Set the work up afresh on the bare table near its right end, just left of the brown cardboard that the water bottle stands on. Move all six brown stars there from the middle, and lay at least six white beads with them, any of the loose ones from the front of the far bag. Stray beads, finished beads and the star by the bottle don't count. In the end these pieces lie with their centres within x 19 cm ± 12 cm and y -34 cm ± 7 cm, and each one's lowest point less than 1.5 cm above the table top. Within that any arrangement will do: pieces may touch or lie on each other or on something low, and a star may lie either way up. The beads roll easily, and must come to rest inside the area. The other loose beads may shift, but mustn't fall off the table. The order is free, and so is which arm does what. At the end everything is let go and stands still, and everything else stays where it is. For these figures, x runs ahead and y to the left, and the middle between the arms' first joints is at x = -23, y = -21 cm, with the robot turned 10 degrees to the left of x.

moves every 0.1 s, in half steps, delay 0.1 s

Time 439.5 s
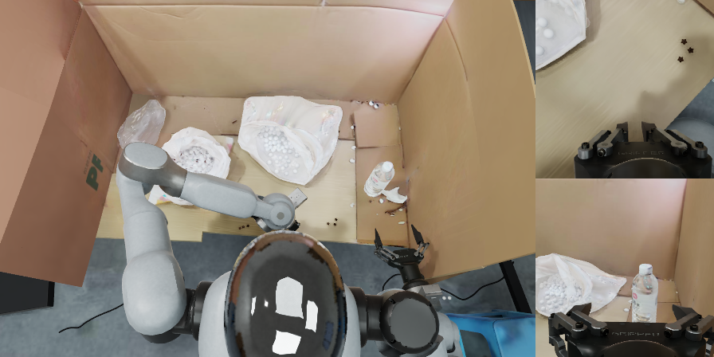C568 R586757318489528595599499512102e586689170 L514807331518597516566500425019e417701334

L367498497492492509500
L372504497493492508500
L382508497493492508500
L422518496495494507500e464466478
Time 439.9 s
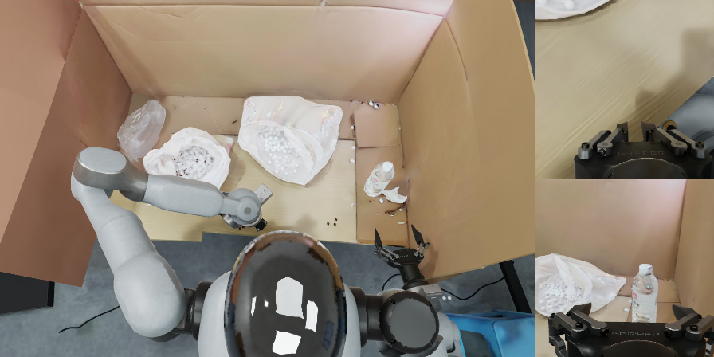C568 R586757318489528595599499512102e586689170 L487808330512599511571500429019e399692326

L462526500e497474503
L485516504
L491506505
L498500507
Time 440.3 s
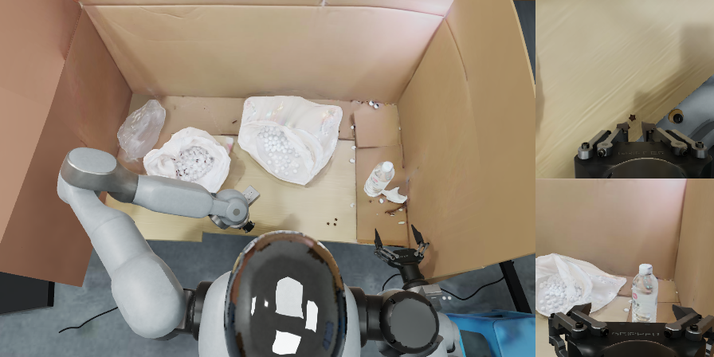C568 R586757318489528595599499512102e586689170 L479811329510599510572500431019e395688324

L498502504
L498502504
hold
hold
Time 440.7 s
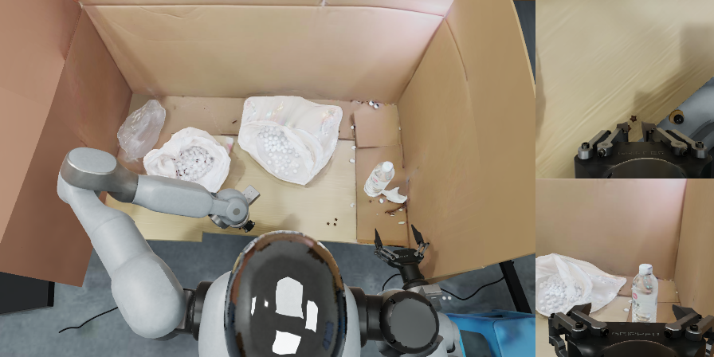C568 R586757318489528595599499512102e586689170 L479811330510599510572500431019e395688324

hold
L501516502
L501532502
L499534498
L499526498e523490520
L500516500e526478523
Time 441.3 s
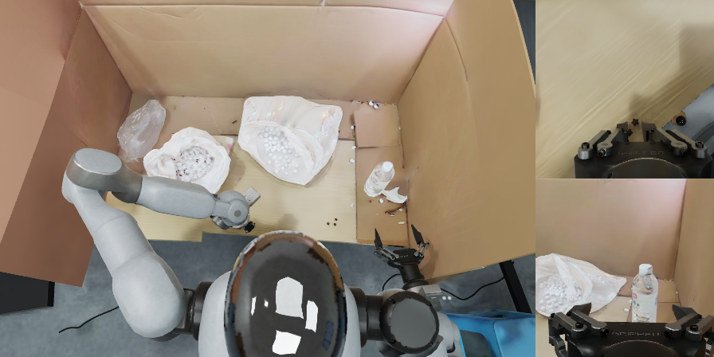C568 R586757318489528595599499512102e586689170 L480816330510599510572500431019e397690325

L497508503
L498504501500500500487
L500502500500500500487
L500502500500500500492e513484510
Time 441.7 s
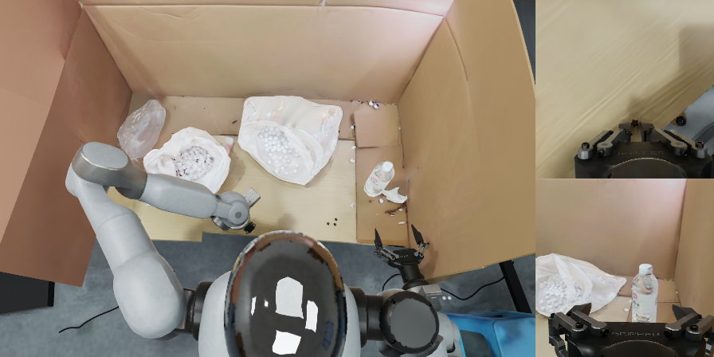C568 R586757318489528595599499512102e586689170 L480818330510599510572500431014e400688328

Le513482510
hold
hold
hold
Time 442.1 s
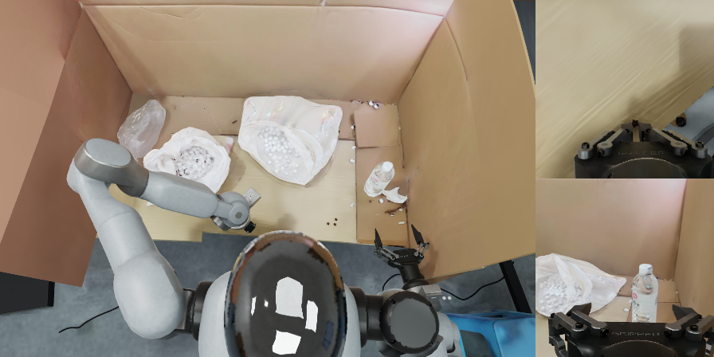C568 R586757318489528595599499512102e586689170 L480818330510599510572500431009e401685329

L497476497
L495452494
L545444508503506495500
L596448520507510492500
L625468528508510491500e584498548
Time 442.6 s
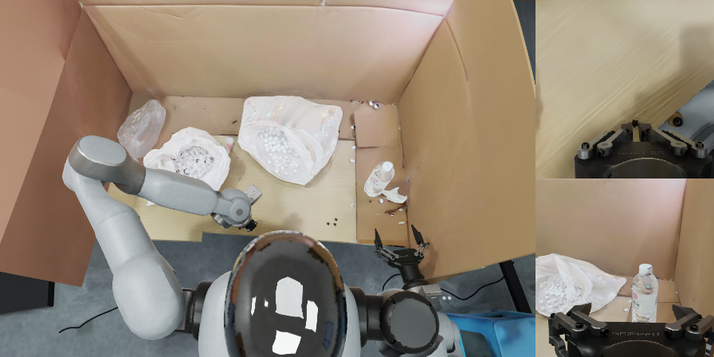C568 R586757318489528595599499512102e586689170 L484810331511599511571500429009e403682330

L630490531508510491500
L629498527508508491500
L632498520508508491500
L633498516508508491500
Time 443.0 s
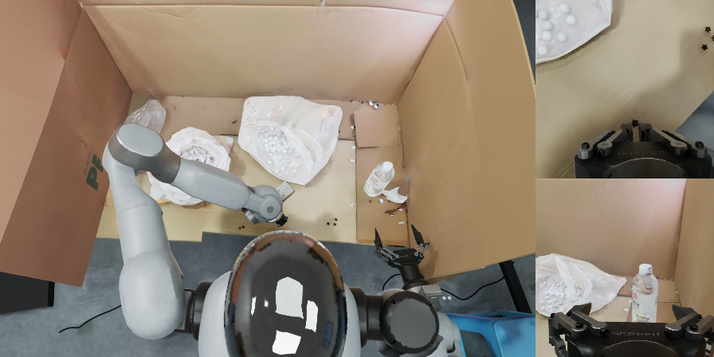C568 R586757318489528595599499512102e586689170 L508808335517597515566499425009e419684338

L633500516508508491500
L621508516507506492500e577552507
L608516516507506492500e566560499
L575532514505504493500
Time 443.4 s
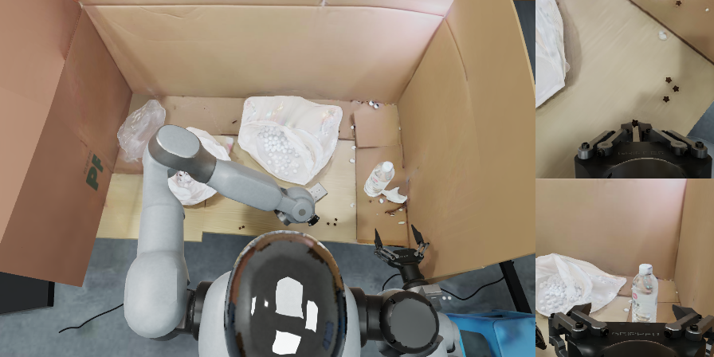C568 R586757318489528595599499512102e586689170 L537809338525595519561500420009e439693342

L550542511503504495500
L522540511
L507532505e505534491
L503514503500500500511e497526493
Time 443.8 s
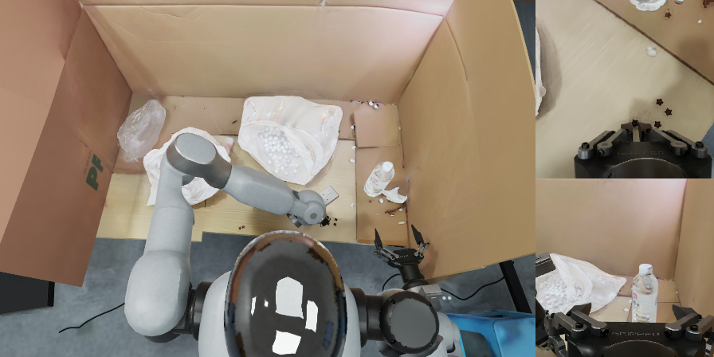C568 R586757318489528595599499512102e586689170 L546816340528594520558500419009e446700341

L502502499500498500511
L504496505502498499509
L504498499
L504498499
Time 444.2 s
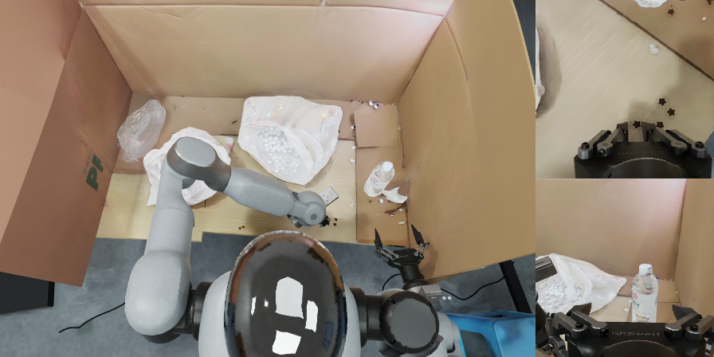C568 R586757318489528595599499512102e586689170 L546818340528594520559500419019e446703340

L503498500
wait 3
L492476493
L484452490
L442446482497502505500
L399452476495504509500
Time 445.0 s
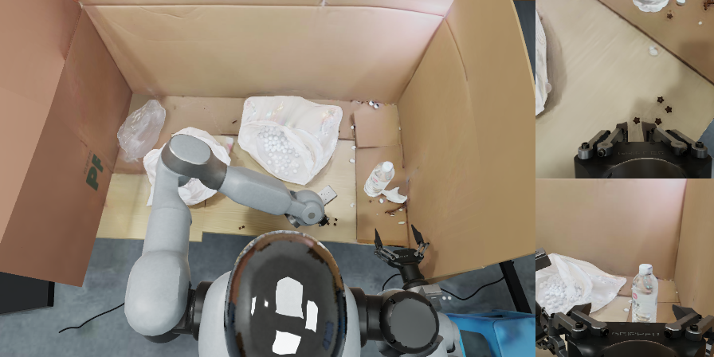C568 R586757318489528595599499512102e586689170 L542812339527594520560500420019e441700340

L373474476495504509500
L368490473492504509500
L364500471492504509500
L366498477495504509500
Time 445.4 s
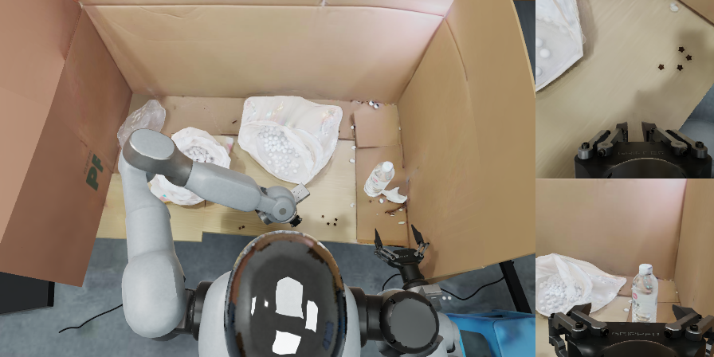C568 R586757318489528595599499512102e586689170 L517807335522596515558500419019e422691338

L365500472492504512500e415446468
L366500474493504511500e422442463
L373504482495502509500
L379508477492502509500
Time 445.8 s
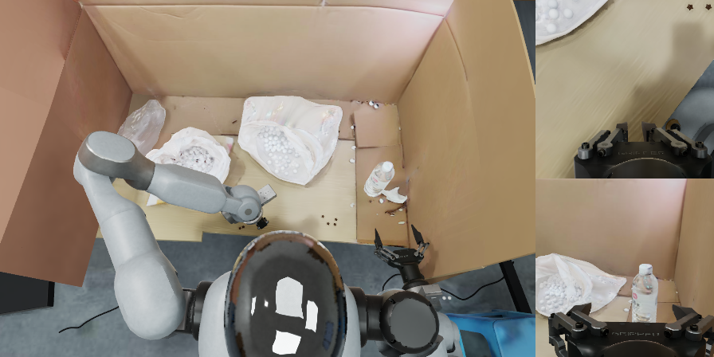C568 R586757318489528595599499512102e586689170 L489807332515598511557500418019e404682331

L423516485495502507500
L460526491e505478503
L485520494e518480513
L488506504
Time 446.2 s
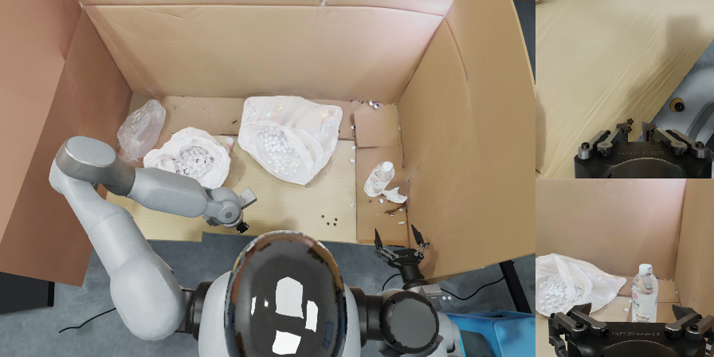C568 R586757318489528595599499512102e586689170 L476811328513599508556499417019e397678326

L497500503
hold
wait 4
L500516503
L501532502
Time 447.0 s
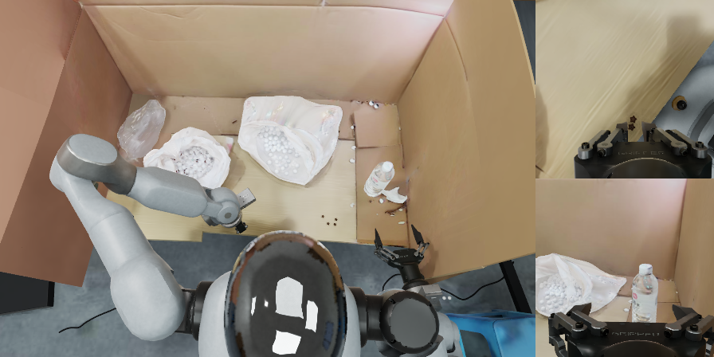C568 R586757318489528595599499512102e586689170 L475811329512599508556500417019e398677327

L499534498e533498522
L499528498e537488524
L497516505
L497510503
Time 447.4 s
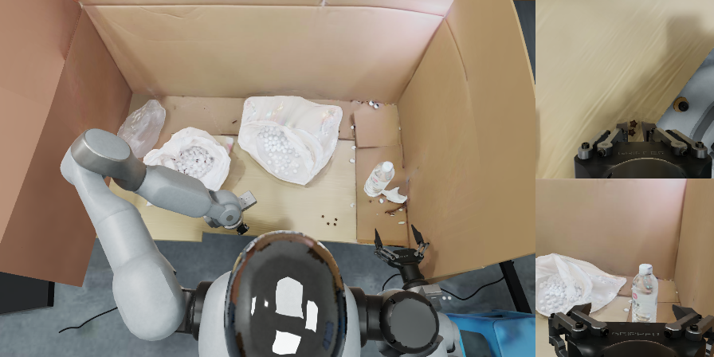C568 R586757318489528595599499512102e586689170 L476817329512599508556500417019e404677331

L500504500500500500486e520486512
L499504496500500500486e524480514
L496502498500500500492
hold
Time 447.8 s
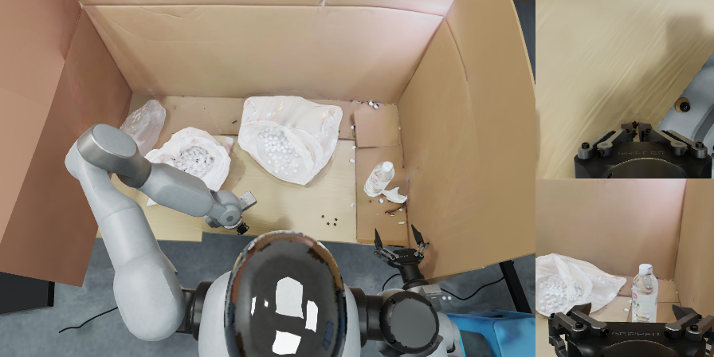C568 R586757318489528595599499512102e586689170 L476818329512599508556500417009e407675332

hold
hold
L497476497
L495452497
L549446510502500496500
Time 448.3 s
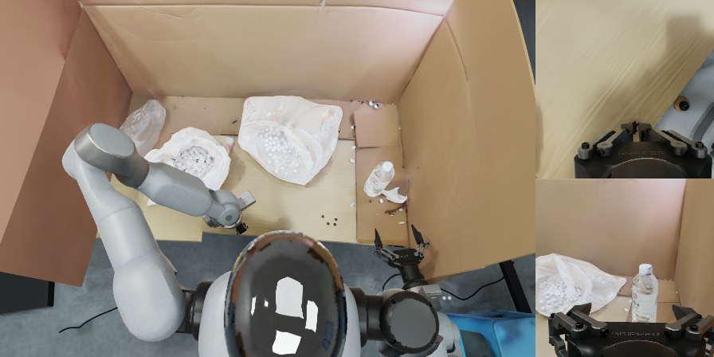C568 R586757318489528595599499512102e586689170 L475815329512599508556500417009e407673332

L597452522505500493500e553482527
L631470528507502489500e578504540
L635490530510500490500
L637500518508498491500
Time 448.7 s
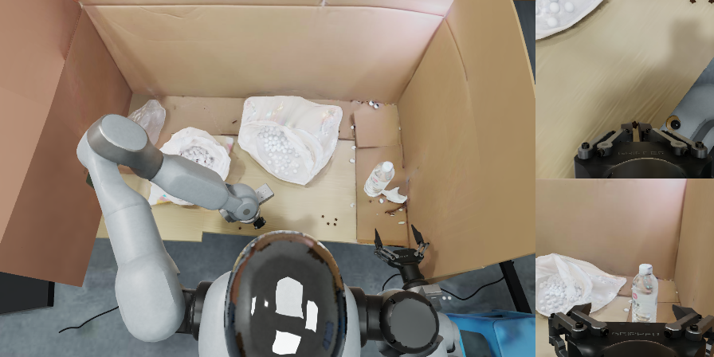C568 R586757318489528595599499512102e586689170 L494808333516598511557500418009e416671336

L640498505507498489500
L639498501507498489500
L640498498505498491500e571576512
L630506498505498491500e558590502
